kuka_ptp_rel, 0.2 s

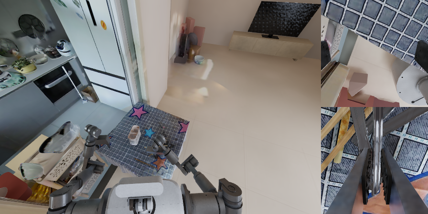R joints 142 -104 -127 -71 15 114 51, 442 -48 30, 17 -4 -98, -15 -99 1, 10. L joints -125 -84 107 -111 -24 141 -29, 478 435 160, 0 0 -100, -1 -100 0, 94. Camera -47 -66 1257, 67 -3 -74, -5 -100 -1

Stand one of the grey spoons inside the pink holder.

R: PTP_REL {A1 0.88, A2 -0.16, A3 0.61, A4 -0.93, A5 0.22, A6 1.79, A7 -0.02}
R: GRIP(0.0)
